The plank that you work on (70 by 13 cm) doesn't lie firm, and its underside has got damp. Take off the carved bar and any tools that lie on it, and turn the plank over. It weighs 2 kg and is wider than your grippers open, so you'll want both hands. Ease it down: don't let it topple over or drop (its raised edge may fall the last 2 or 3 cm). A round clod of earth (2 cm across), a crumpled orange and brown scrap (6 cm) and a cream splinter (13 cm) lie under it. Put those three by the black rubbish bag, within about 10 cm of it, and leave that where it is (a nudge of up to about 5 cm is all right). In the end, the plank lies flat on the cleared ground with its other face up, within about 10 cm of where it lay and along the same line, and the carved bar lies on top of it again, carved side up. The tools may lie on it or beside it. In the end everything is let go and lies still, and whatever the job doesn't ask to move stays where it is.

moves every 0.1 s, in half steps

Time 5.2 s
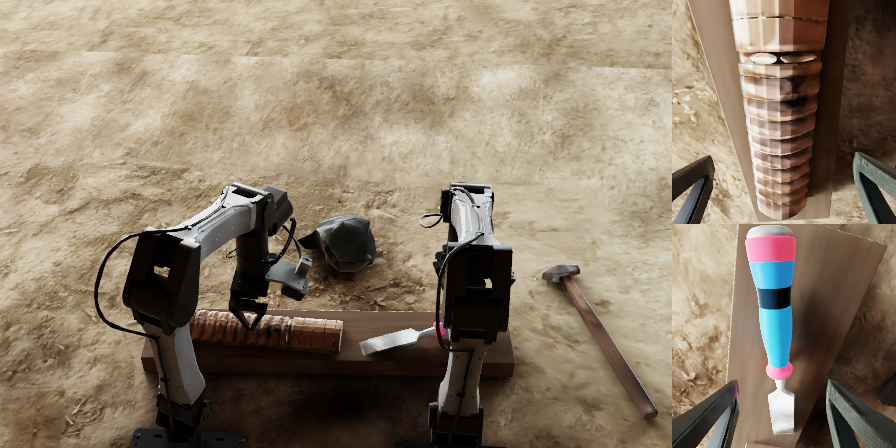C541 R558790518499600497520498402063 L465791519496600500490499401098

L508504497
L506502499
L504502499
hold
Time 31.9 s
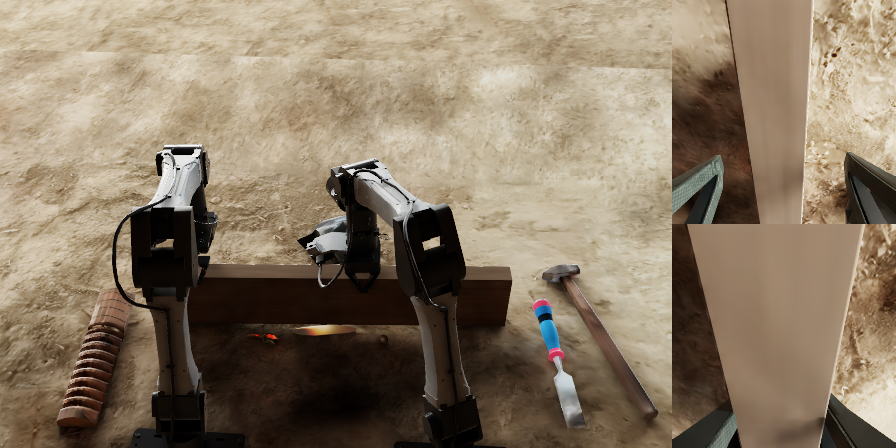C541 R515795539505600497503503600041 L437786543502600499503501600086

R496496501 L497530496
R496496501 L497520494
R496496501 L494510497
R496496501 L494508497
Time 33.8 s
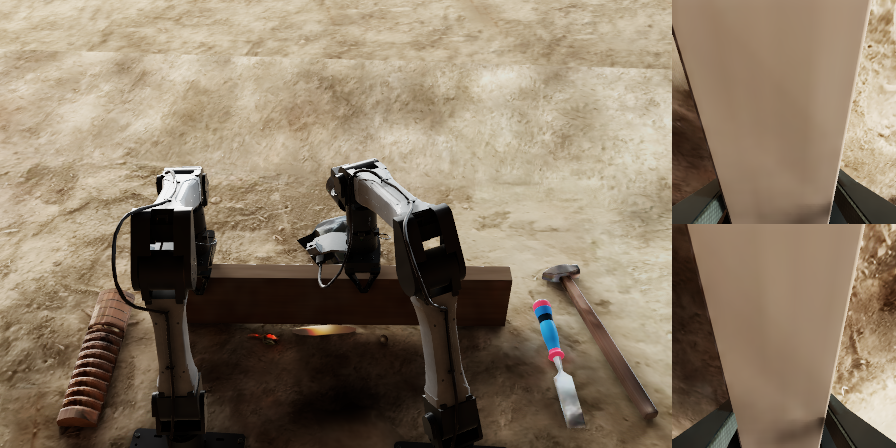C541 R515795539505600497503503600041 L436797542503600501503498600043

R496496501 L500498500500500500460
R496496501 L500500500500500500461
R496496501 L500500500500500500461
R496496501 L500500500500500500461
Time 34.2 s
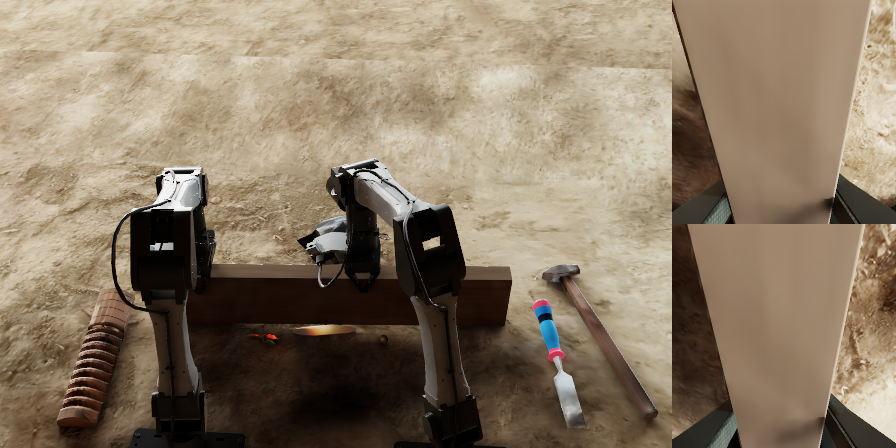C541 R515795539505600497503503600041 L436797542503600502503498600040

R496496501
R496496501
R496496501
R496496501
R496496501
R496496501
R496496501
R496496501
R496496501
R496496501
R496496501
R496496501
R496496501
R498472500 L500480500
R500448498500500500490 L500458500
R501426480 L500442484
R503406462 L503428474
R510414441508504499490 L508440453508504499490
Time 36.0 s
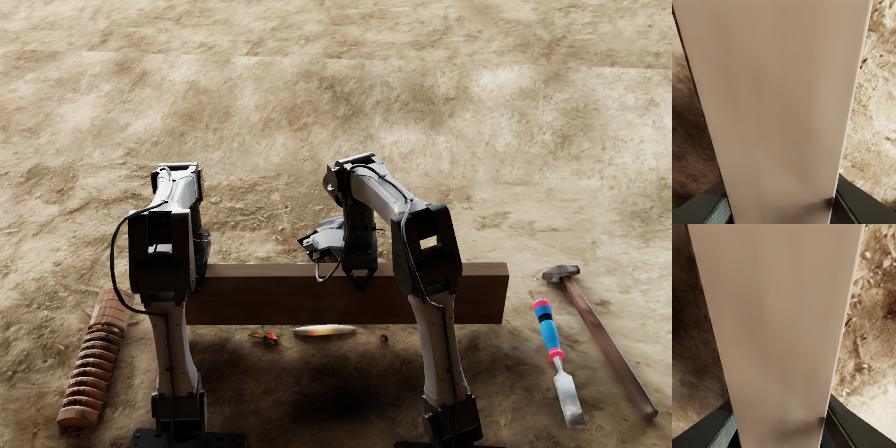C541 R513791537504600493499507600041 L434793537502600497500503600040

R512426423510506499490 L512450441510506499490
R516436405510508499490 L515464429510508497490
R520450390504510499490 L518478420504510497490
R518460387502512498490 L516486419502510498490
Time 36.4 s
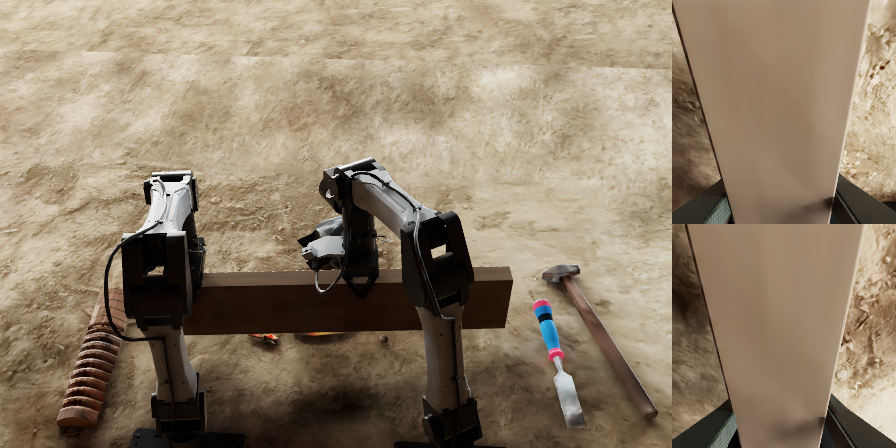C541 R513787526505600495497505600041 L434788525502600500498500600040

R516464389502512500490 L514488423502510498490
R514466393502510500490 L512486425504510501490
R514468393502510502490 L510488425504508501490
R511474395502510502490 L510492425502508500490
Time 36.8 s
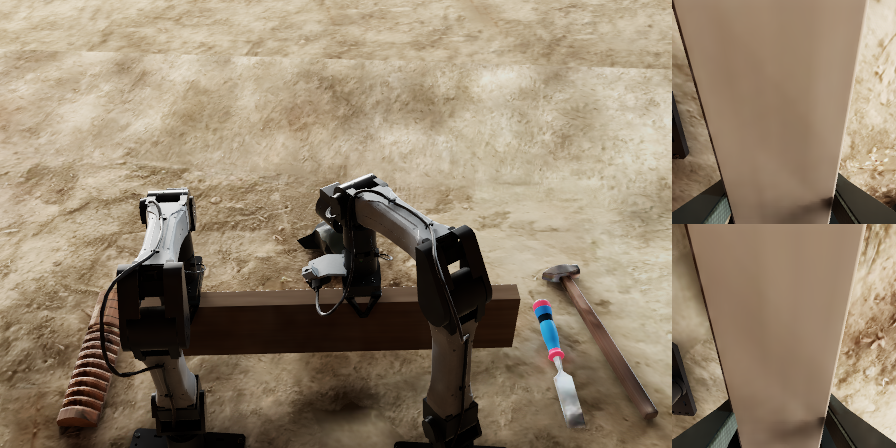C541 R514785512505600496497504600041 L434787511502600500499500600040

R511480395500510502490 L510496425502508500490
R510482423499510504490 L508496453500508500490
R510500439499510504490 L506510467500508500490
R508514451499510504490 L507522477500508498490
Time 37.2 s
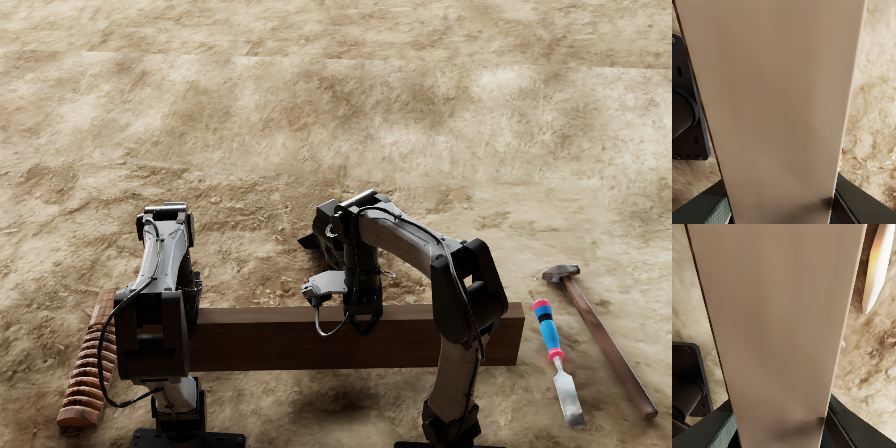C541 R514786503505600496498504600041 L435788502501600501499499600040

R510516453500508502490 L507524477498506498490
R511512463500508502490 L508520485498506498490
R511510473500508502490 L511516495501506496490
R513502479502508500490 L510512501501506496490
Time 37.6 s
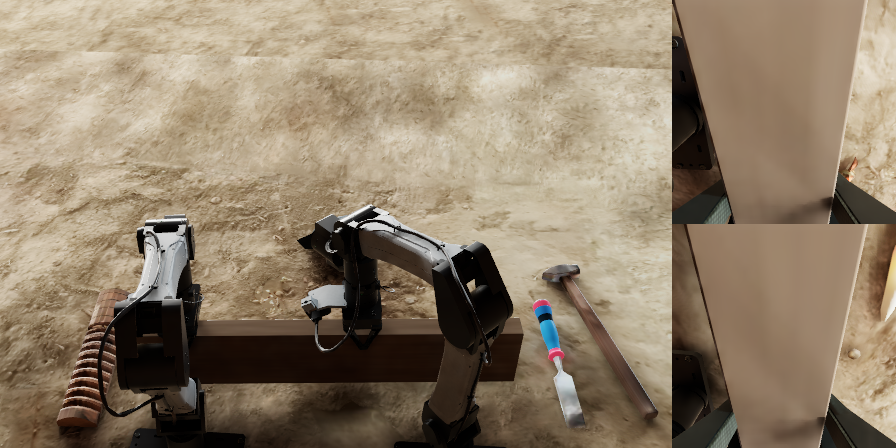C541 R514791500504600496498505600041 L434792499500600500500500600040

R513500479500508500490 L512508502501506496490
R515500480502508500490 L512508502501506494490
R514498482502508500490 L512506502501506494490
R515498480500508500490 L514506500501506494490
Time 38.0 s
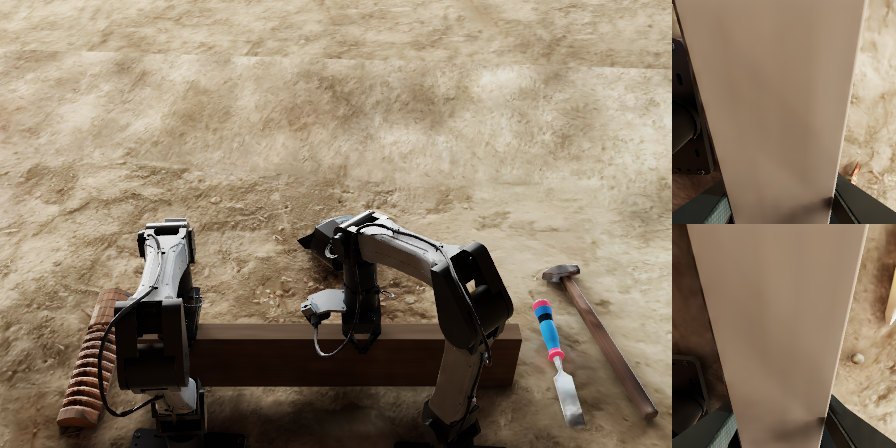C541 R513793500504600496498504600041 L434794499499600500500500600040

R516498482500508500490 L514508500501506494490
R516498482500508500490 L514508502501506494490
R516502482500508500490 L514508502501506494490
R516506482500506500490 L514510502501506494490
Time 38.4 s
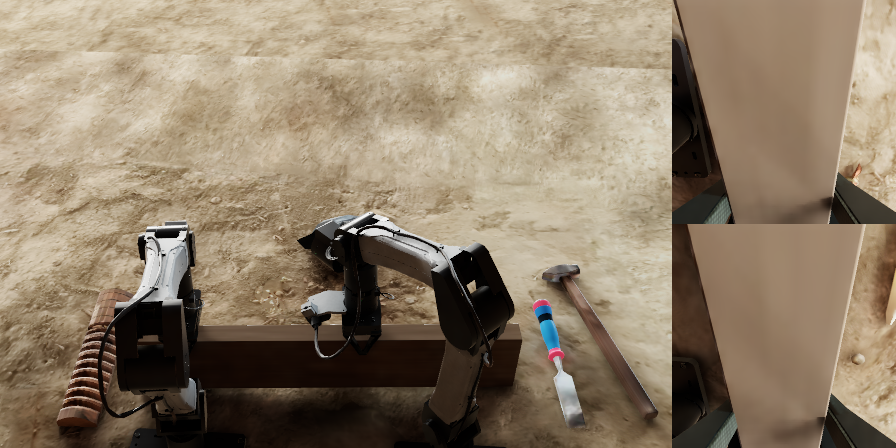C541 R513794500504600496499504600041 L434795499499600500500500600040

R516504482498506498490 L514506500499504494490
R516502482498506498490 L514502500499504494490
R516502482498506498490 L514500500499504494490
R516502482498506498490 L514500500499504494490
R516502482498506498490 L514500500499504494490
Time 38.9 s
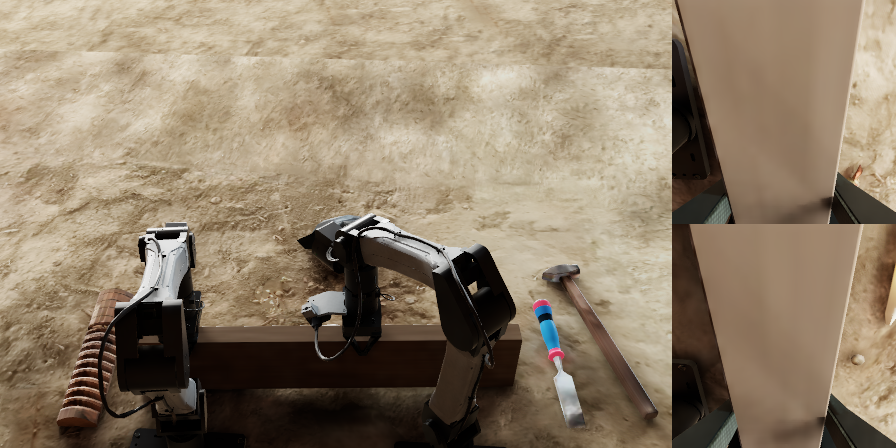C541 R513794500503600497499503600040 L434796499499600500500500600040

R516502482496506498490 L514500500499504494490
R516502482497506496490 L514500500499504494490
R514502484497504496490 L514500500499504494490
R514502486497504496490 L514500502499504494490
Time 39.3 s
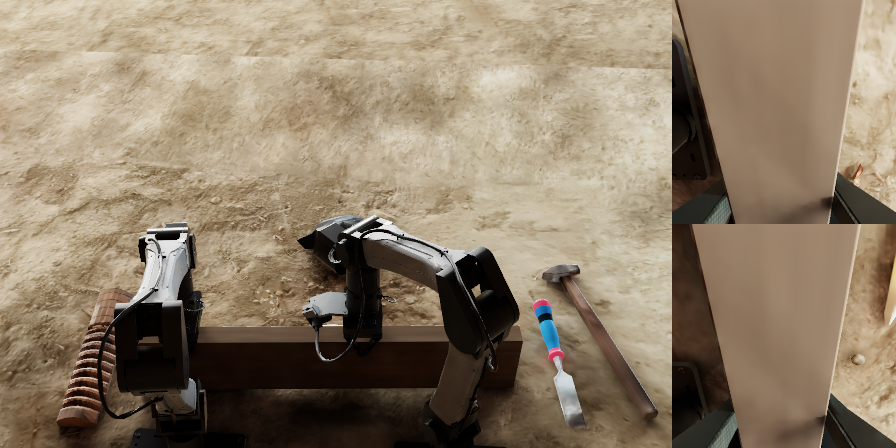C541 R514794499501600498500502600040 L434796499499600501501499600040

R511502489497504496490 L512500502499504494490
R511500491497502496490 L510500501499502494490
R509500493 L510500501499502494490
R509500495 L510500501499502494490
R509500495 L510500503499502494490
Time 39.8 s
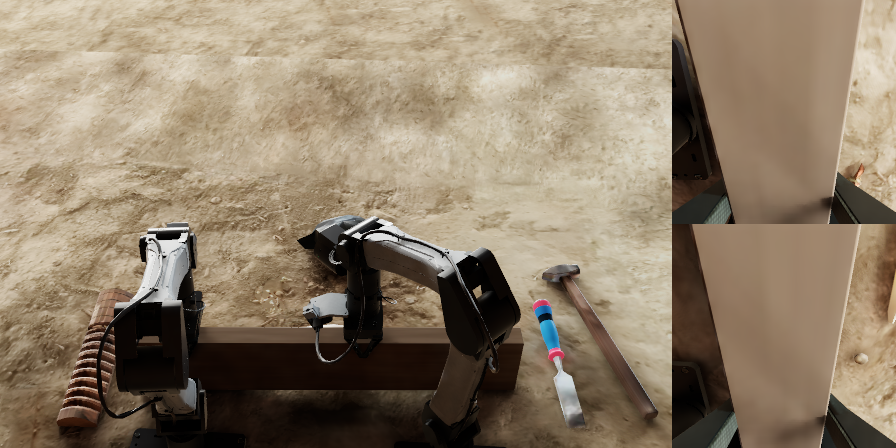C541 R514795498502600498501502600040 L434796499499600500502500600040

R508500497 L510500503
R506500499 L508500501
R506500501 L508500501
R504500502 L508500501
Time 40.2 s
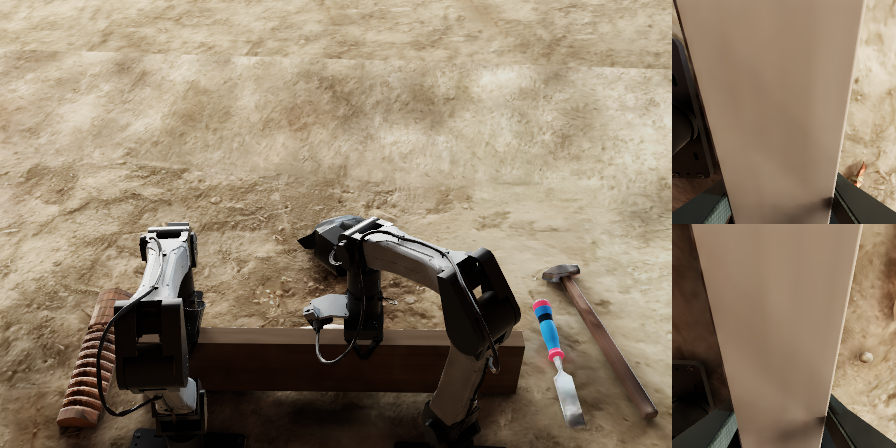C541 R514795497502600497502503600040 L435796499500600499503501600040

R503500504 L506500501
R501500504 L506500503
R501500504 L504500502
R501500504 L504500501
R501500504 L504500501
R501500504 L504500502
R501500504 L504500501
R501500504 L504500501
R501500504 L504500501
R501500504 L504500501
R502500502500498498523 L504500501
R500500498500498500523 L504500501
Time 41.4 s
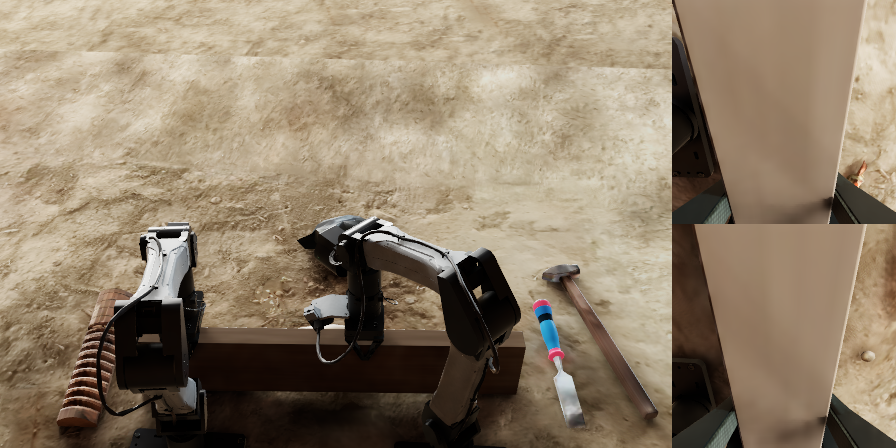C541 R515794496503600495502504600052 L435796499500600499503501600040

R500502498500500500520 L504500501
R491506509 L504500501
R491486509 L504500501
R491464509 L504500501
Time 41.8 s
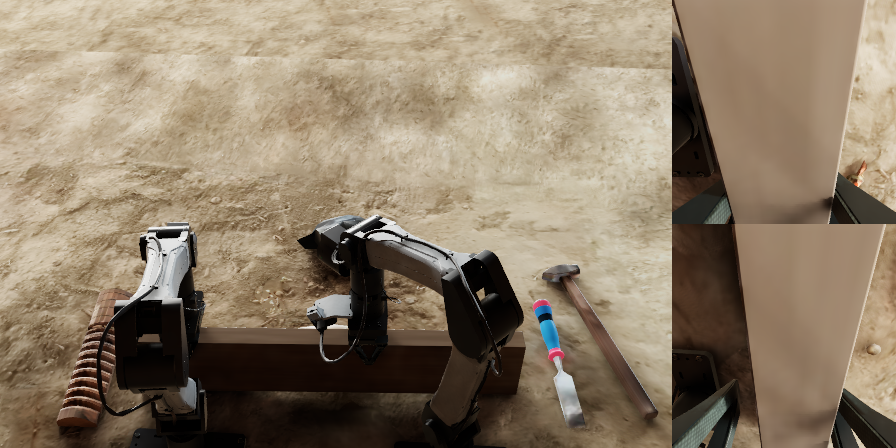C541 R516791495504600494502506600062 L435796499500600499503501600040

R486442516 L504500501
R481434522506500503500
R468452544
R455476565
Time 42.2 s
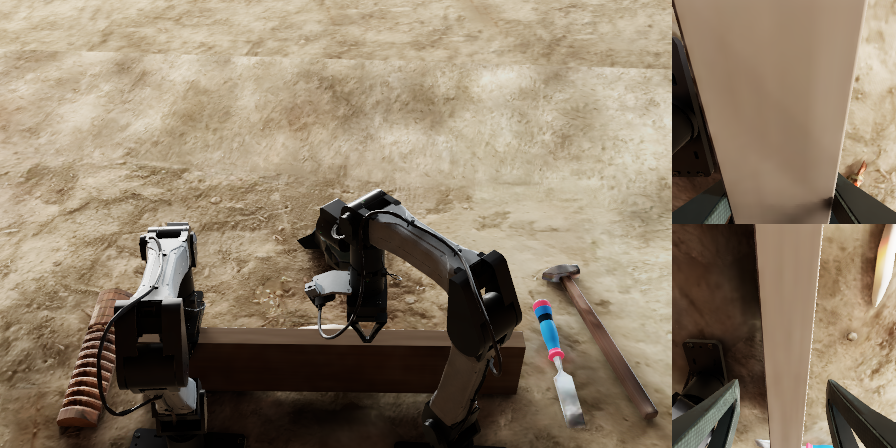C541 R514779498502600497502503600062 L435796499501600499503501600040

R448504580
R448516580
R447518582498502498500
R449518582500506500500
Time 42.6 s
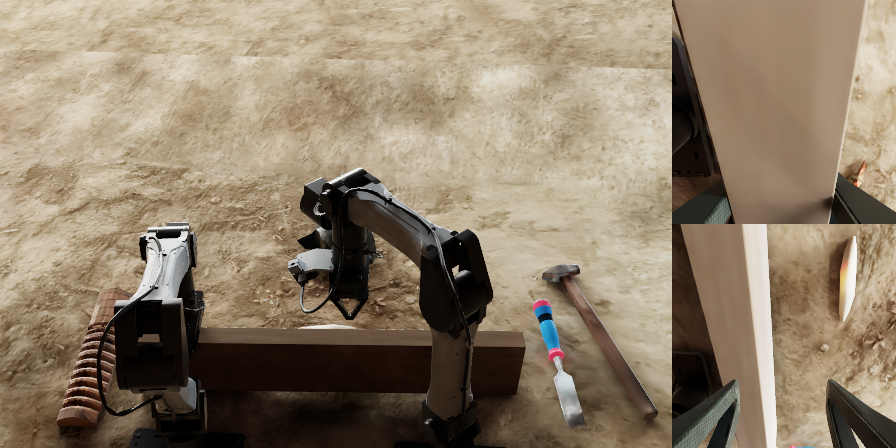C541 R507778510502600497503503600062 L435796499501600499503501600040

R444528578500508500500
R439538569500508498500
R433556552498508498500
R428568539500510498500
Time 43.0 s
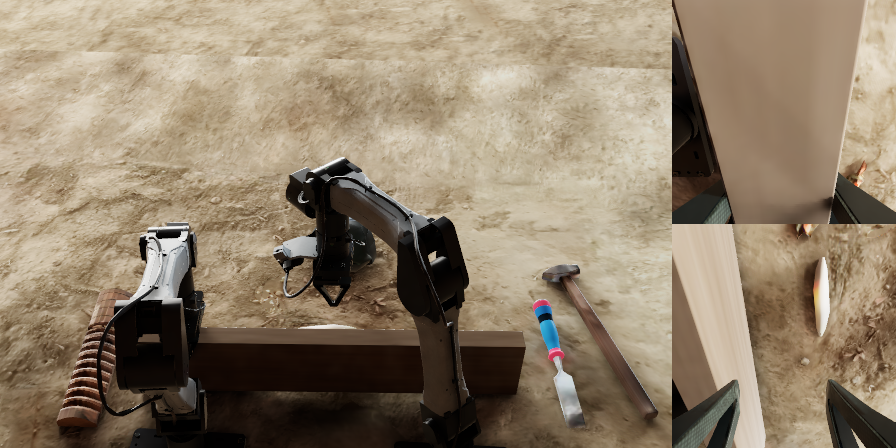C541 R500781519502600497506503600062 L435796499501600499503501600040

R424576529500512498500
R420578524500512498500
R420578524500514498500
R420580524500514498500
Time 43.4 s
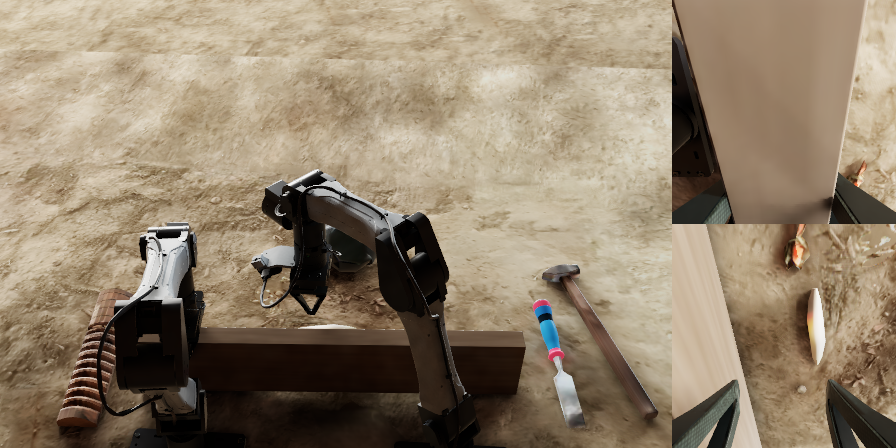C541 R490790522503600497509502600062 L435796499501600499503501600040

R421580522502514500500
R425578521502514500500
R444564515500512498500
R448560512500512498500
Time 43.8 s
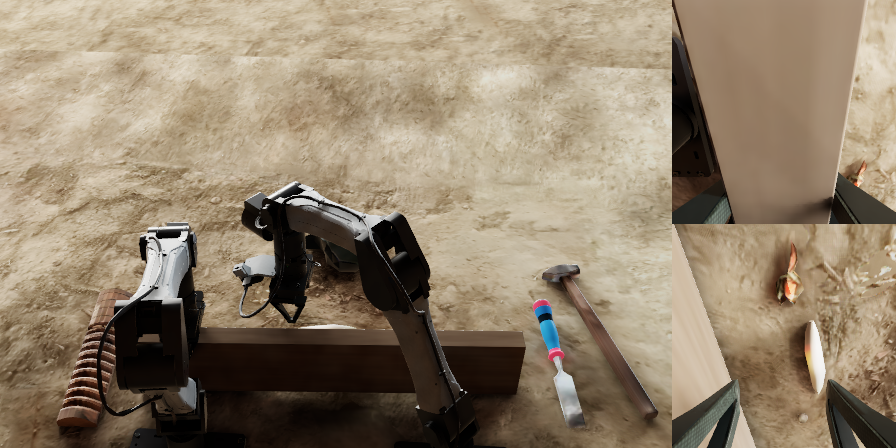C541 R481797524503600498514502599062 L435796499501600499503501600040

R450556514502510500500
R450556514502508500500
R456556511500508498500
R465548508500506498500
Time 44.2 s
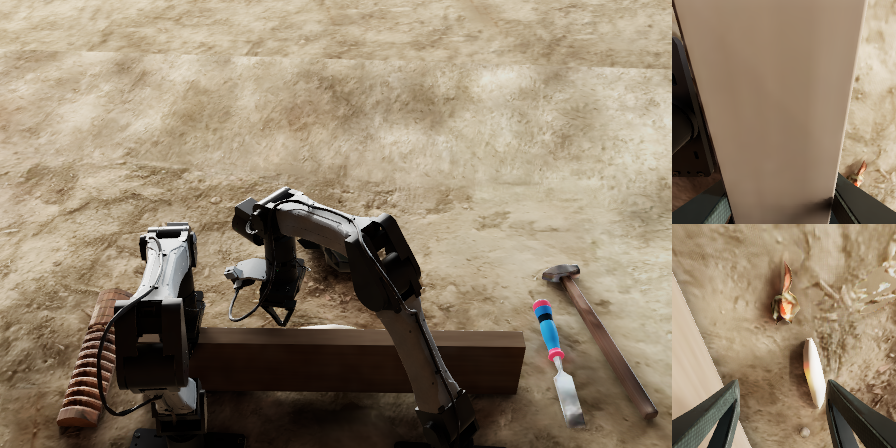C541 R477801526503600498517502599062 L435796499501600499503501600040

R465546508
R465544508
R465546508
R465548506500504500500
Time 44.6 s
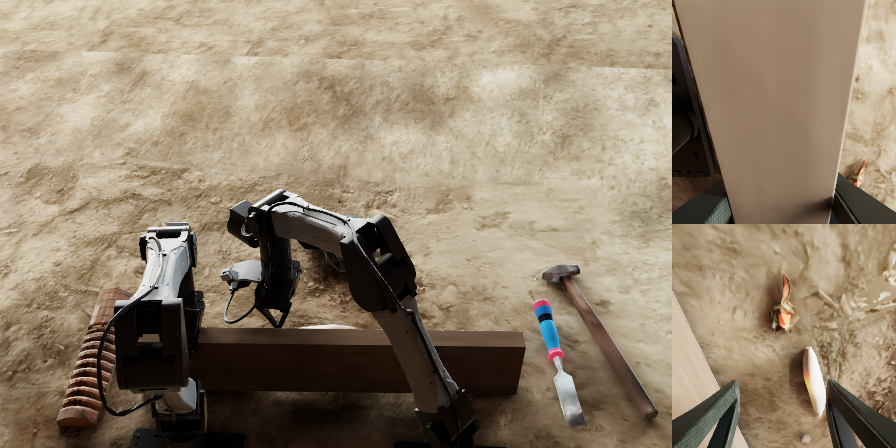C541 R475803526503600498517501598062 L435796499501600499503501600040

R467548508
R467546506500506500500
R471542504
R473538503
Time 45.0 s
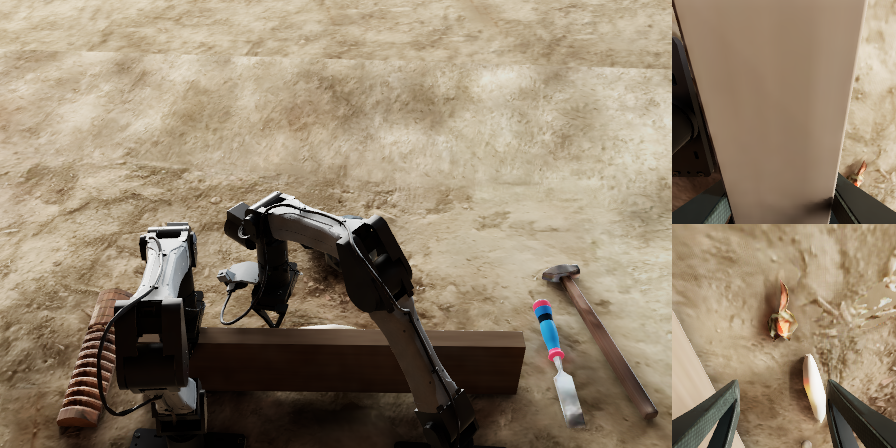C541 R474804527503600498519501598062 L435796499501600499503501600040

R475536503
R477536503
R478538501
R478538501
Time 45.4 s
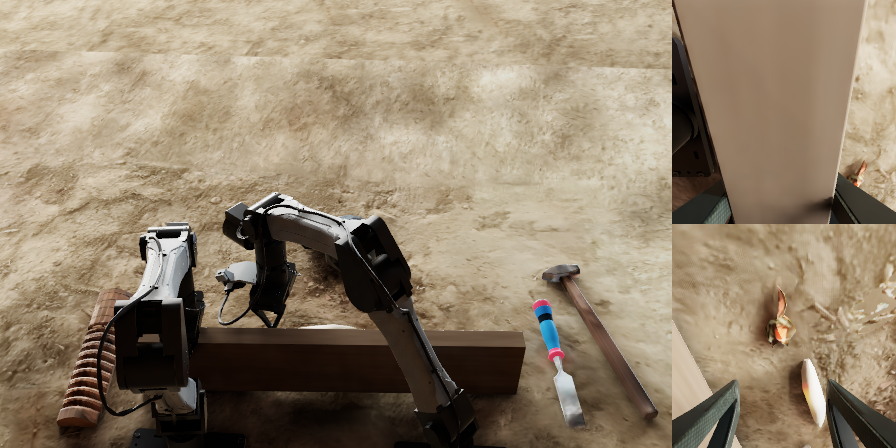C541 R472806527502600499519501598062 L435796499501600499503501600040

R486532498
R492518499
R496504501
hold
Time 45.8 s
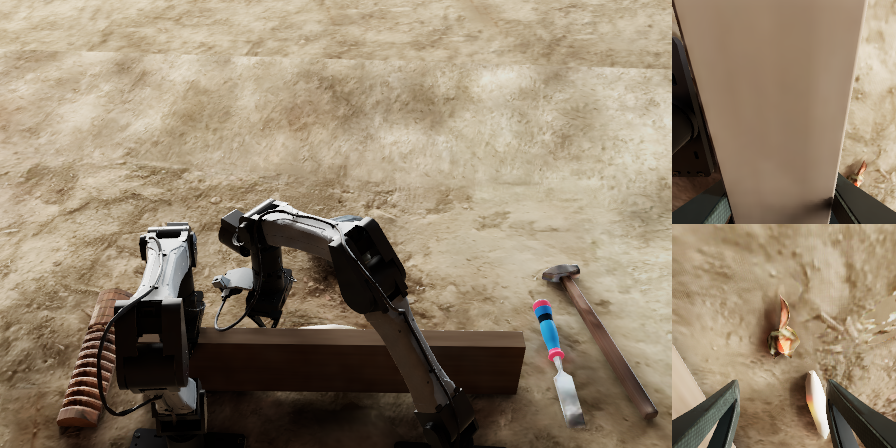C541 R471809527503600498520501598062 L435796499501600499503501600040

hold
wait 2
R498522500
R496540501
R503546494
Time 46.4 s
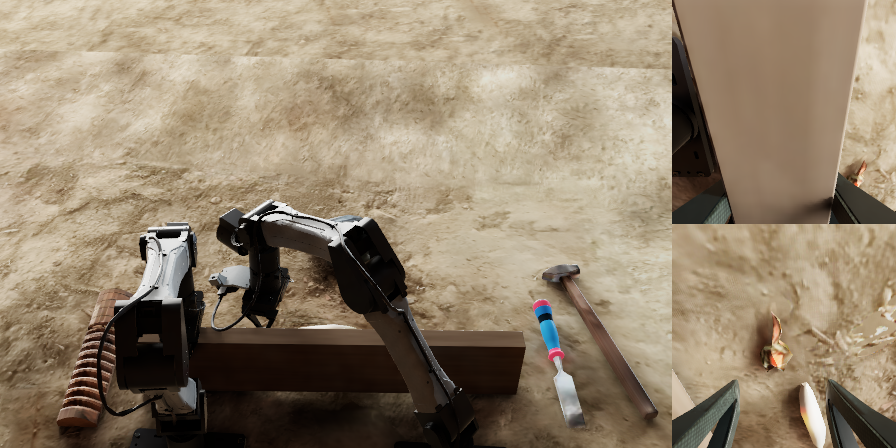C541 R468810529499600502520499598062 L435796499501600499503501600040

R514554486493500491500
R514550486493500491500
R514546488495500493500
R514542488495500493500
